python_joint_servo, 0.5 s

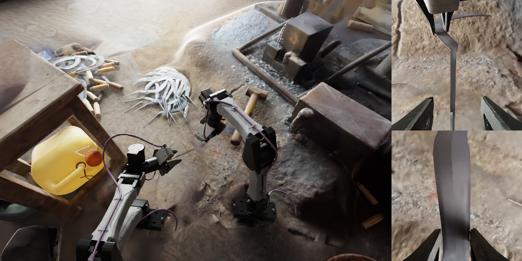R joints 36 110 104 -83 -6 -112, 320 -79 173, -4 10 -99, 68 73 5, 25. L joints 1 44 22 -9 52 28, 207 83 189, 39 -86 -32, -92 -40 -5, 41. Camera -141 17 939, 54 -3 -84, -7 -100 -1
right.servo_j([0.631, 1.922, 1.807, -1.448, -0.110, -1.948])
right.gripper.move(0.025)
left.servo_j([0.023, 0.773, 0.377, -0.148, 0.907, 0.496])
left.gripper.move(0.041)

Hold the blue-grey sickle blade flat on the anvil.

right.servo_j([0.640, 1.922, 1.803, -1.459, -0.135, -1.941])
right.gripper.move(0.000)
left.servo_j([0.017, 0.768, 0.350, -0.115, 0.875, 0.482])
left.gripper.move(0.040)
